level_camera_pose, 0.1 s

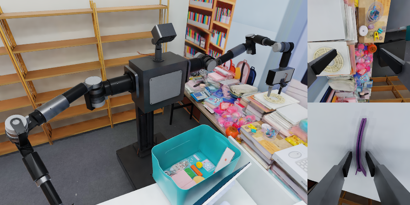R -236 980 351, 16 98 9, -84 18 -51, 26. L 768 618 1005, 3 100 -9, -95 0 -33, 82. Base. Camera 997, 0 56 83, 100 0 0
R441745338516598509416518449026 L692655501503600491405500467082 B500500500

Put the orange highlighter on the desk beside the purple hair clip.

R441742338515598509416518449026 L692655501503600491405500468082
